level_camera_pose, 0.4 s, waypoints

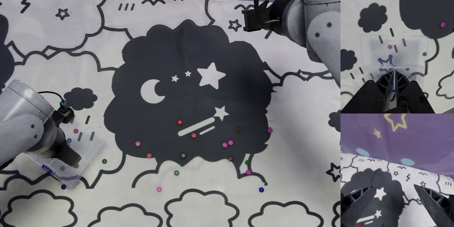R 200 655 399, -9 83 55, 98 -2 18, 78. L -225 824 162, 1 100 0, 82 0 -57, 2. Camera 865, 1 96 29, 100 -1 0
R550664350491583555598498518078 L444706290501600500582500443002

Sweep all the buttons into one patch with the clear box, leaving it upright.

L435705282500600501573501432000
